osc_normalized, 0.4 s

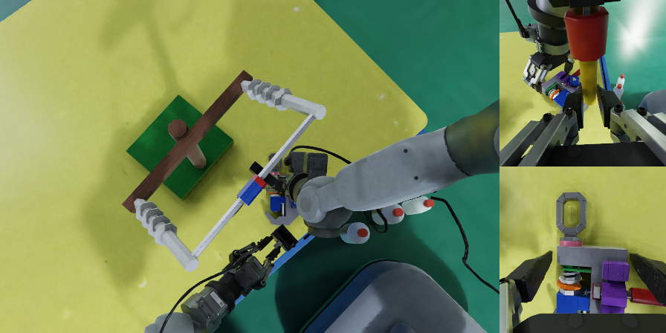R 514 -74 14, 28 -7 -96, -65 -75 -13, 92. L 422 47 132, 0 -87 -50, -100 0 0, 16. Camera 463 91 957, 14 -13 -98, -67 -74 0

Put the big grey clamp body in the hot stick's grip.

[0.001, -0.004, 0.000, -0.004, 0.001, -0.002, 0.01, 0.000, 0.000, 0.000, 0.000, 0.000, 0.000, 1.00]
